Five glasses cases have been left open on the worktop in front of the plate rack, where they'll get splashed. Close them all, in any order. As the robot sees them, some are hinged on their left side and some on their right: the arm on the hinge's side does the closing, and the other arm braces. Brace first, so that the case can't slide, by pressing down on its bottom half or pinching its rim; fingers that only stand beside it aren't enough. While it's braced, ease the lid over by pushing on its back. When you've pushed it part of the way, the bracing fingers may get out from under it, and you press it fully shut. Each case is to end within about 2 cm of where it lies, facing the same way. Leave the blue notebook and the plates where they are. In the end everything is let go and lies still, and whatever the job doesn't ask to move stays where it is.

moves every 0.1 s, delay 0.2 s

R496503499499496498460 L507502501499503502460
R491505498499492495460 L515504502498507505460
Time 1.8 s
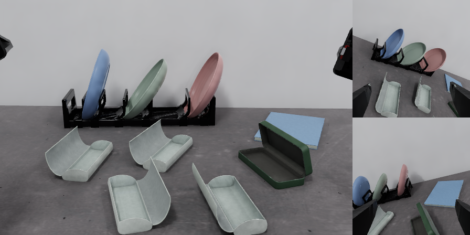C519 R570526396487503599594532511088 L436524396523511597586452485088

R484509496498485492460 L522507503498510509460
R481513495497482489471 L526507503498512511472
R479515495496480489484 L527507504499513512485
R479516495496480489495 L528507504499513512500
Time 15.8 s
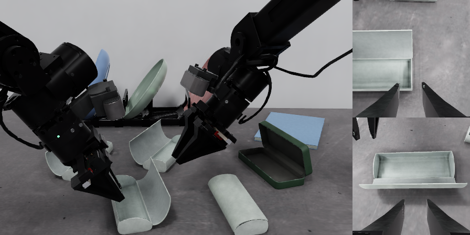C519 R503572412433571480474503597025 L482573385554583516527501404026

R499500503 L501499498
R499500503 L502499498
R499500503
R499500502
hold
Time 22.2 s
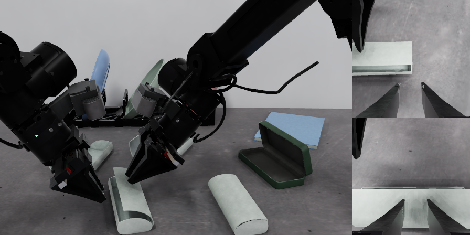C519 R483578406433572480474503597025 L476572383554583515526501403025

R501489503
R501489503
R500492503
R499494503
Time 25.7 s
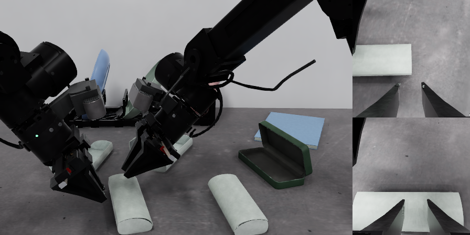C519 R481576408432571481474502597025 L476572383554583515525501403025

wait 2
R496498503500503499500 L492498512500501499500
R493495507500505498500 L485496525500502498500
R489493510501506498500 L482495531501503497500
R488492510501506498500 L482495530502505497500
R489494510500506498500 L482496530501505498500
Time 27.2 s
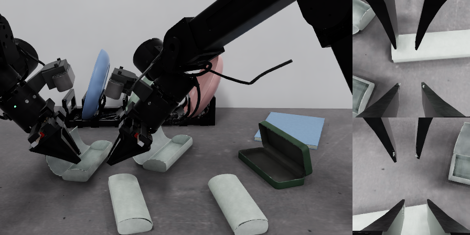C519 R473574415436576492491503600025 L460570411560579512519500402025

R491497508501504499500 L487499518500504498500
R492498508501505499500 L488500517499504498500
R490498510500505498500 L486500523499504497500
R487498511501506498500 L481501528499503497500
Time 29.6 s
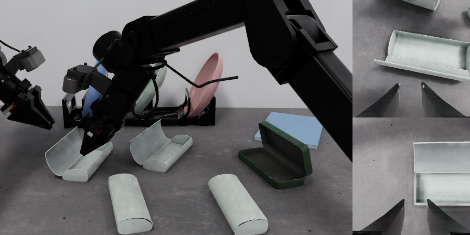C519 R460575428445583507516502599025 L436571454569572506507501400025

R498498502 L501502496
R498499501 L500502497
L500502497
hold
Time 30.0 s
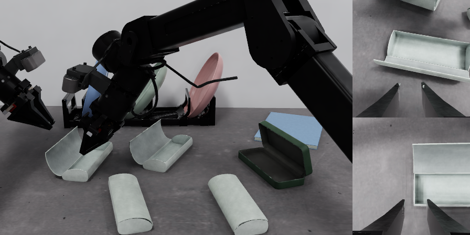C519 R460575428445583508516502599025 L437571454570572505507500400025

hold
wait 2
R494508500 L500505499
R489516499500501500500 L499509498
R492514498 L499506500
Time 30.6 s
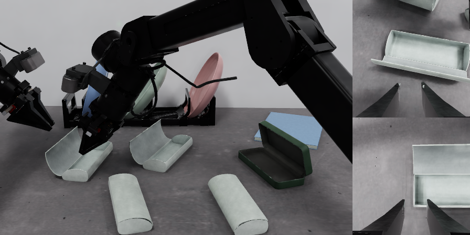C519 R459575429445583508516501599025 L437572453570571504507499400025

R493512499 L500507501
R494511502 L502509501
R494514502 L503509501
R495512501 L504507502
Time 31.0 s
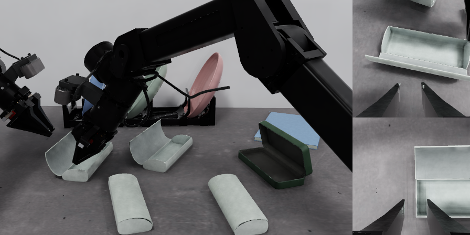C519 R456581428445583508517501599025 L436575452570571503507498400025

R495508501 L503505502
R497503501 L502503502
R497503501 L503504501
R497505501 L504506500
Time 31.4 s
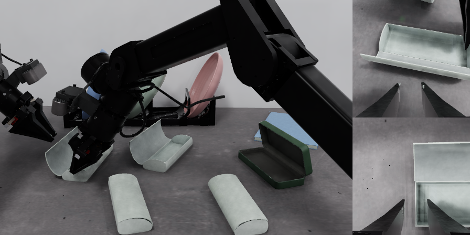C519 R454585429445583508517502599025 L437577452570571504506500400025

R497507500 L505506501
R497506500 L504504502
R498503500 L504503501
R499501500 L503502501
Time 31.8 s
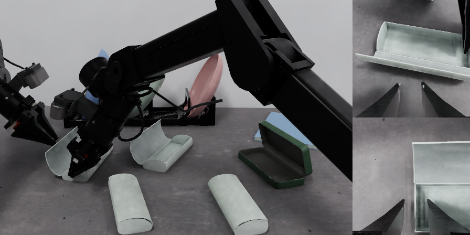C519 R453587429445583508517502599025 L438579452570571504506499400025

R499501500500500500475 L502500502
R500501500500500500475 L501499502
R500501500500500500488 L501499501
L501499501
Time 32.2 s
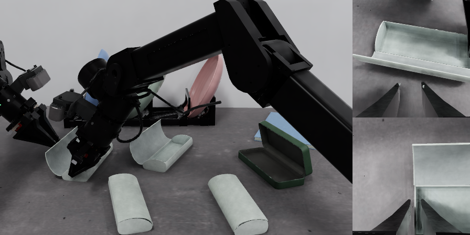C519 R453588429445583508517501599007 L439580452570571503506499400025

hold
hold
hold
hold
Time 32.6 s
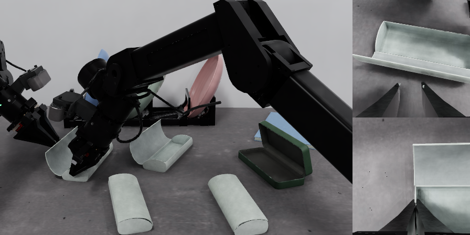C519 R453588429445583509517501599001 L439580452570571504506499400025

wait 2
L506499500
L513499499
L516495499
L516492499
L516492498
L517495498
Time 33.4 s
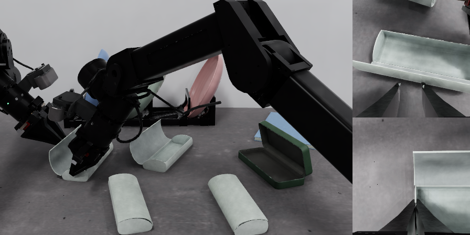C519 R453588429445583509517501599001 L444579451570572504506499400025

L515498499
L512500499
L507501500
L504500500
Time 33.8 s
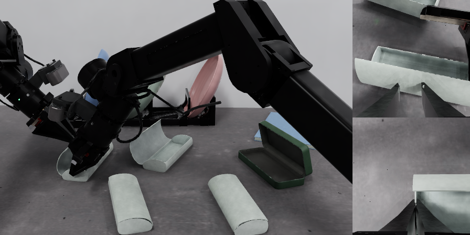C519 R453588429445583509517501599001 L450577450570572504506499400025

R501498499499500500525
R502496499499500500525
R511486498499500500516 L501501501
R519475497 L502501500
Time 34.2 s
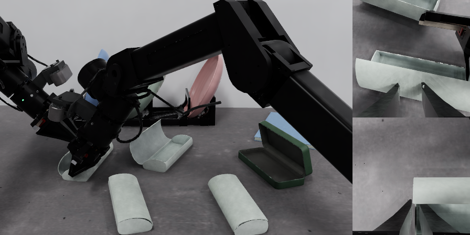C519 R453588429445583509517501599016 L451577450570572504506499400025

R522469498 L504501500
R523471497 L507502499
R521481496 L510505499
R517486497 L513508499
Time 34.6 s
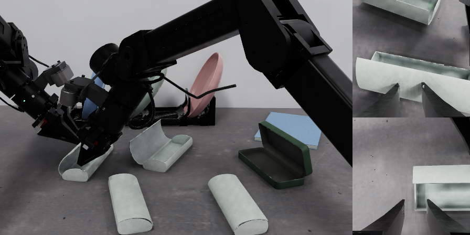C519 R460579428445583509519502598024 L452578450570571504506499400025

R510489497 L511511499
R505489498 L507512500
R502493498 L503509501
R501495499 L501508501
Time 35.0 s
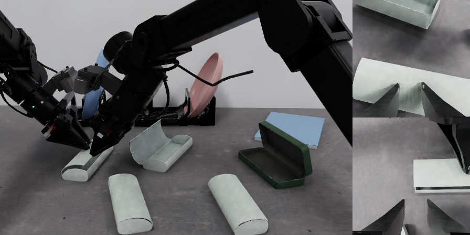C519 R465575427445583508518502598024 L457581449570571504506499400025

R500495500 L500506501
R500495500 L500504501
R500495500 L499498500
R500496500 L498494500
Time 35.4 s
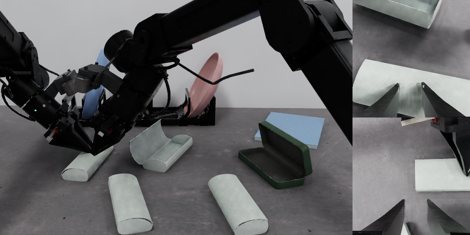C519 R465575427445583508518503598024 L457582449570571504506500400025

R500496500 L498491500
R500497500 L497491501
L497492501
L497493500
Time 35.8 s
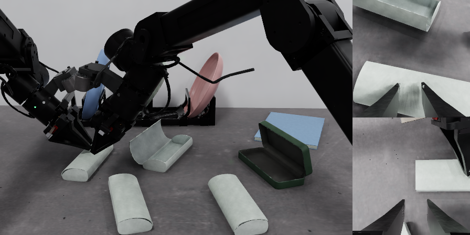C519 R465574427445583508518503598024 L457580449570571504506499400025

L497492501
L497492501
L497495501
L497498501
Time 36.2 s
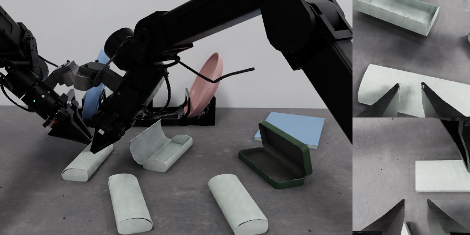C519 R465573427445583508518502598024 L457576449570571504506499400025

L497500501
L497500501
L497501501
L497501501
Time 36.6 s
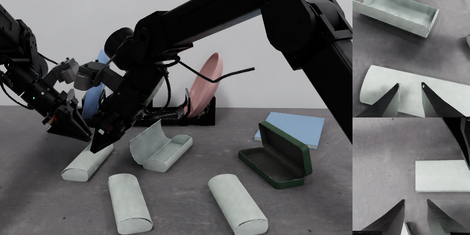C519 R465573427445583508518502598024 L457576449570571504507499400025

L498501500
hold
hold
hold
hold
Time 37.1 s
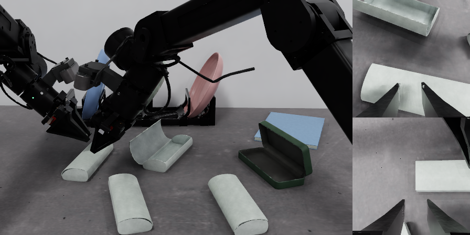C519 R465573427445583508518502598024 L457576449570571504507499400025

R513498506500503500500 L508492506501501498500
R527495511500505500500 L515485512501501497500
R534495515501507500500 L524485516500501495500
R535498516501507500500 L528490515498500493500
R534500514501507500500 L528493516497500493500
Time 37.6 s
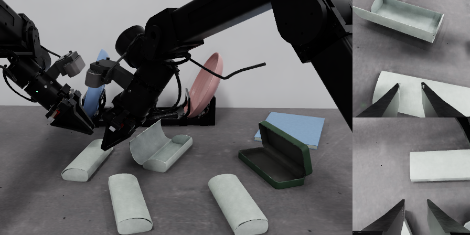C519 R472572429445583510522503598024 L459572453571570505505502400025

R524501510501505500500 L520494512498499495500
R520501510501504500500 L518497509498499495500
R519502508500504500500 L517500511499500496500
R520502508500504500500 L518501510499500496500
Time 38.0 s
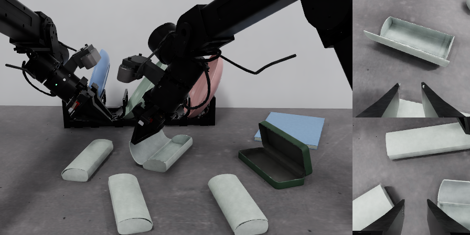C519 R484572433446583515530502595024 L468569459575566504505501400025

R516502507500503500500 L516501508498500496500
R511501505501502500500 L513500507499500496500
R507501503 L509501504499500497500
R506501503500501500500 L508501503
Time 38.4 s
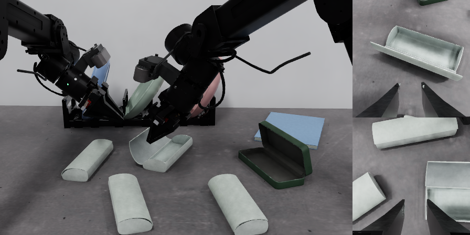C519 R492573436448583518535502594024 L473570463577564504505501400025

R506502503500502500500 L508502504
R507503503 L508502504499500497500
R506503503 L508503503499500497500
R507502503500502500500 L508503503499500497500
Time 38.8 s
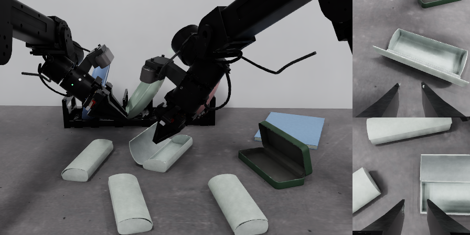C519 R494573437448583519536502593024 L475570464577563504505500400025

R505502502 L508502503
R502501501 L506501502
L504500501
L503500500
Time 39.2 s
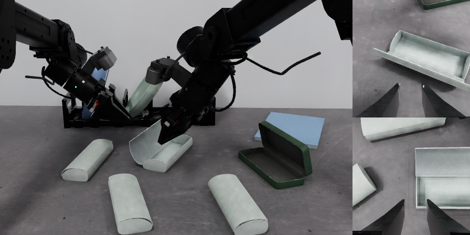C519 R496574438448583519538502593024 L477571465578562504505500400025

L503500500
L503501500
L502501500
hold
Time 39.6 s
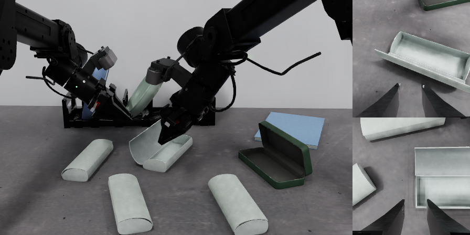C519 R496574438448583519538502593024 L477571465578562504505500400025

hold
hold
R497510501 L502505500
R493519503 L503509500
R494518502500501500500 L502508500
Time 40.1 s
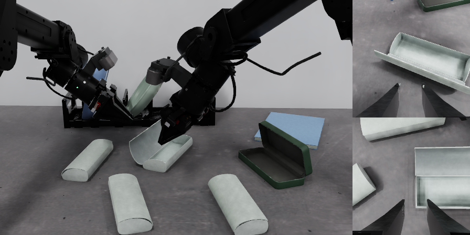C519 R496574438448583520538501593024 L477571465579561504505500400025

R494517501 L502509499
R493514504 L502510499
R494516503 L503510499
R495513503 L502507499
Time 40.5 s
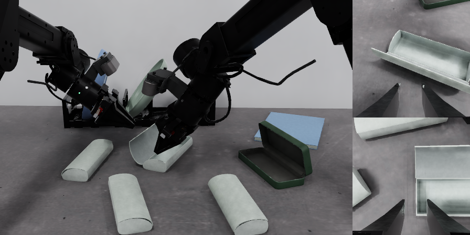C519 R494580439448583520538502593024 L478575465579561503505499400025

R496510503 L501507499
R497506502 L500504499
R497505502 L501504499
R496506503 L503506498
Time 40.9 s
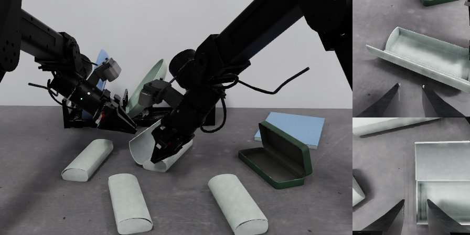C519 R492584439448583520538502593024 L479577464579561503505499400025

R496508503 L503506499
R497507503 L503505499
R498504502 L501503500
R498502502 L501502499
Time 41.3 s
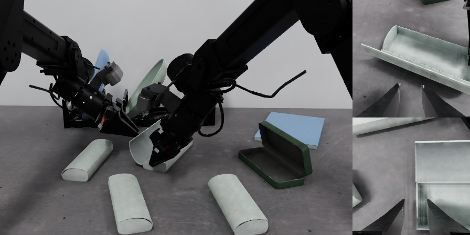C519 R491587440448583520538502593024 L481579464579561503505499400025

R498502502500501500475 L500501500
R499502502500501500475
R499501502500500500489
hold
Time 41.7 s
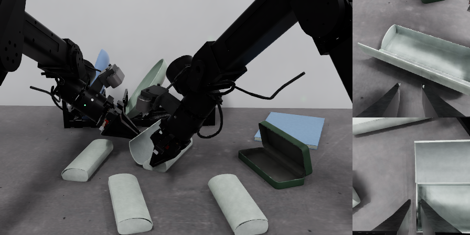C519 R491587440448583520538502592002 L481580464579561503505499400025

hold
hold
hold
hold
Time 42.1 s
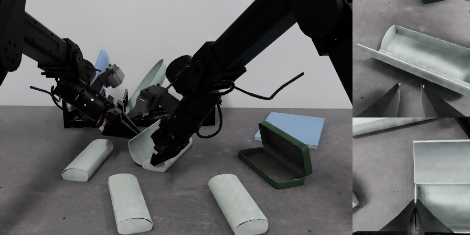C519 R491587440448583520538502592002 L481580464579561503505499400025

hold
hold
L505500497
L510499495
L514495495
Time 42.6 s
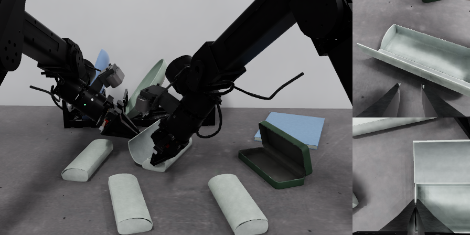C519 R491587440448583520538502592002 L481580463579561503505499400025

L516491495
L517492494
L518494493
L515498494
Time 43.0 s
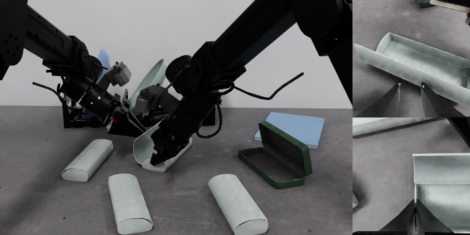C519 R491587440448583520538502592002 L486578461579562504505499400025

L513500496
L507501498
L504501499
R501498499500500500525
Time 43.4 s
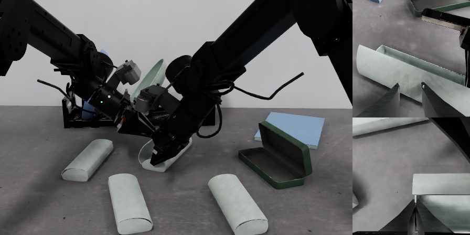C519 R491587440448583520538502592002 L491577459579561503505499400025

R502496498500500500525
R510486496501501499516 L502500500
R517475495 L503500500
R522470495 L505501498
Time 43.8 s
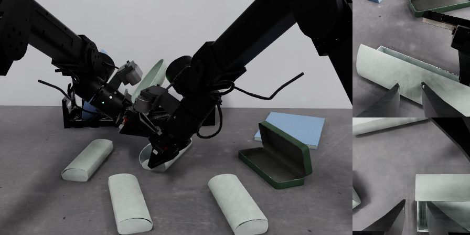C519 R491587439448583519538503592024 L491578459579561504505499400025

R525474494 L507502497
R521482493 L510505496
R517486494 L512508496
R510489496 L510511497
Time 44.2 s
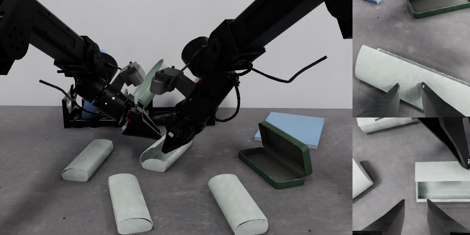C519 R499577437448583520539502592024 L493578458579561504505499400025

R505490499 L507512498
R502494500 L504510500
R501495501 L502510500
R501495502 L500507500
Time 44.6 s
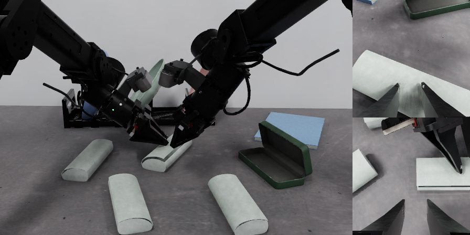C519 R502574435448583519538502592024 L497581457579561504505500400025

R501495502 L500505500
R501495502 L499499500
R501496502 L498495500
R501497502 L498492500
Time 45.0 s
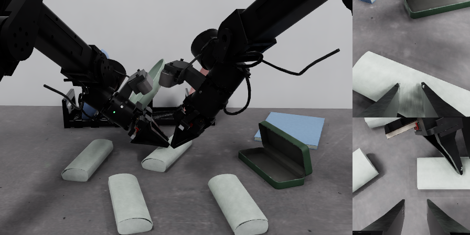C519 R502574435448583519538503592024 L497582457579561504505500400025

R501499502 L499490501
L499490502
L498492501
L498492501
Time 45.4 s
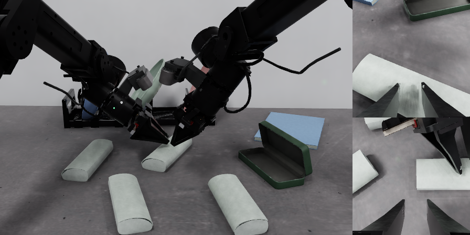C519 R503573435448583520539502592024 L497579457579561504505499400025

L498491502
L498494501
L498497501
L498499501
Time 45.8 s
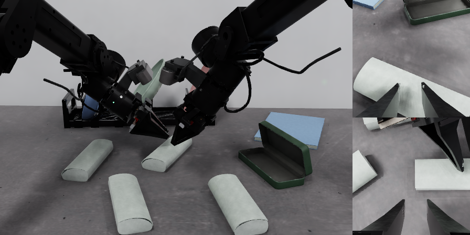C519 R503573435448583521539501592024 L497576457579561504505499400025

hold
hold
hold
hold
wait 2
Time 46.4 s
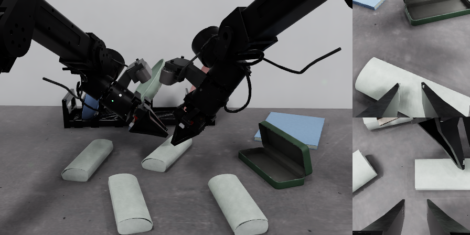C519 R503573435448583521539501592024 L497576457579562504506499400025

hold
R511494503500498502500 L510494493500499501500
R523488507500496503500 L519488486499497502500
R532487508500495503500 L528485482499496503500
R533489507500494503500 L532487480500495504500
R531488506500493504500 L530490480499494504500
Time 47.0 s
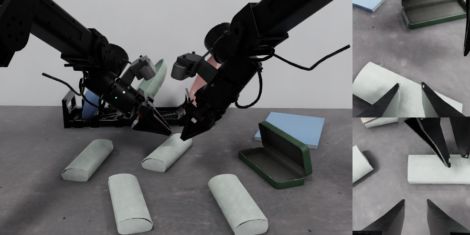C519 R511570438446582520537502593024 L502572453577563505507499400025

R518492503500494503500 L517494490499495502500
R519493503500494503500 L517496490499495502500
R524493504500494503500 L522497484499494504500
R533493508499494504500 L530494479499494504500
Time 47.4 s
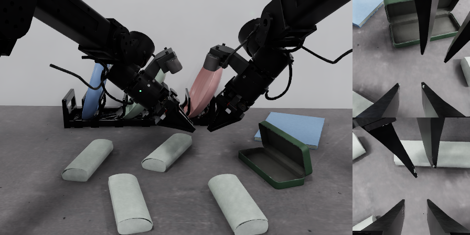C519 R521567440442580517531502595024 L510569446574567509513498401025

R521497504499496503500 L522494487500496502500
R519498501499494503500 L519497488500495502500
R524497504499493504500 L520499487499493503500
R534497507499494504500 L530496480500493503500
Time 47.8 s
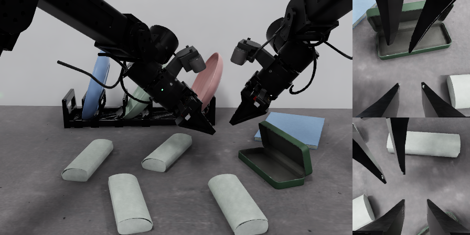C519 R531565443439578515526502596024 L519568439570570512518499402025

R521499502499496503500 L522496486500496502500
R517499501499494503500 L520498488500495502500
R523498504499493504500 L521500488500493503500
R532499506499494504500 L529500482500493503500
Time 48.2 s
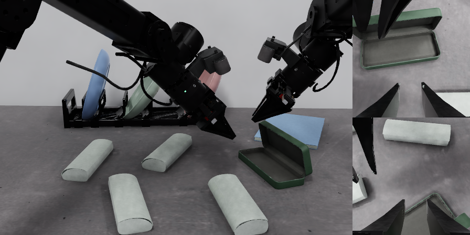C519 R542564447436576513521501598024 L528567433567573515523499403025

R521500501499496504500 L523498486500496502500
R514500499498495504500 L517501491499496502500
R513500501498495504500 L513504494499495502500
R516502501498497504500 L515505490499495502500
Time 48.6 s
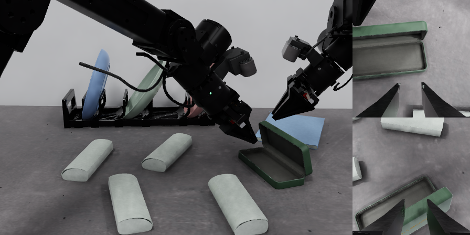C519 R553564450434574510516501599024 L537566426564575518527500404025

R513501500498497503500 L515503490500496502500
R508499500499497503500 L513502492500497501500
R504499498498498503500 L506502498
R503500498498499503500 L505502498
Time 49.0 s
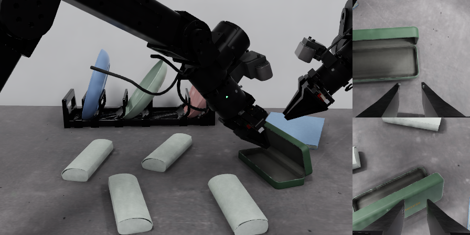C519 R560565452432573509513500599024 L543567422561577519530500405025

R503501499498499503500 L506502498500498501500
R504501499498499503500 L508502497
R504501499498498503500 L507503496500498501500
R504501499498498503500 L507503496
